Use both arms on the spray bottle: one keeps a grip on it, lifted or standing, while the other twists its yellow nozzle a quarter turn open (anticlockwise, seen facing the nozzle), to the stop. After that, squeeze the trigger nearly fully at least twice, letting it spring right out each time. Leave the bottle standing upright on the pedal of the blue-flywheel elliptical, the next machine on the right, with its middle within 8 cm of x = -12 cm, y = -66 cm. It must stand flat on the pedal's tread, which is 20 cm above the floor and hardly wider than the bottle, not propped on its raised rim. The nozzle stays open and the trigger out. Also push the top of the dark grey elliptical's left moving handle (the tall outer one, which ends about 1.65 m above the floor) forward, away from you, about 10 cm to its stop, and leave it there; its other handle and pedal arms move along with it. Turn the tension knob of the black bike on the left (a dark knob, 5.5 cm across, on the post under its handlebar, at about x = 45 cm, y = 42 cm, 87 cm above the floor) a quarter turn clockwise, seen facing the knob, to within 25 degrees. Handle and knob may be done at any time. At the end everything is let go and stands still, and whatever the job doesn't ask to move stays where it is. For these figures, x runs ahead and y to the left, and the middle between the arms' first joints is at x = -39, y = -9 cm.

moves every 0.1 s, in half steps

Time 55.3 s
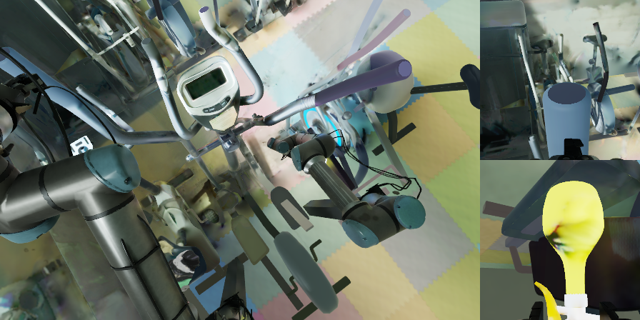C579 R624919329589529465537496593052 L388613317469565570591499541000

L496504507
L498502503
L498502503
L499502502
hold
L498504503
L497504505
L496504507
L494504508
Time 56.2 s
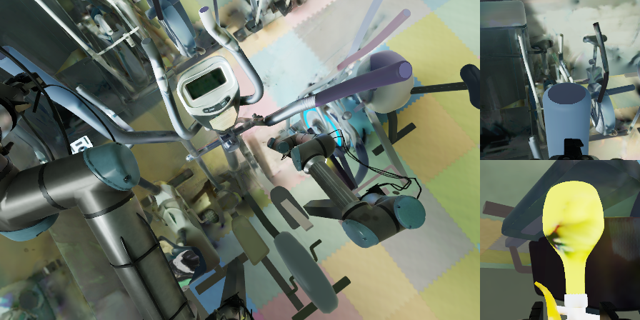C579 R624919329589529465537496593052 L387613317469564570591499541000

L494504508
L494504508
L494504508
L496504507
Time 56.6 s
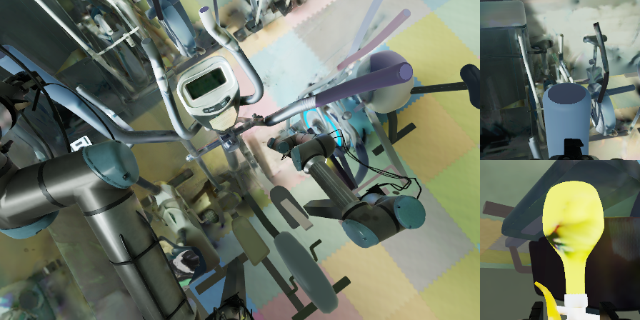C579 R624919329589529465537496593052 L387613318469564570591499541000

L496504507
L496504507
L496504507
L496504507
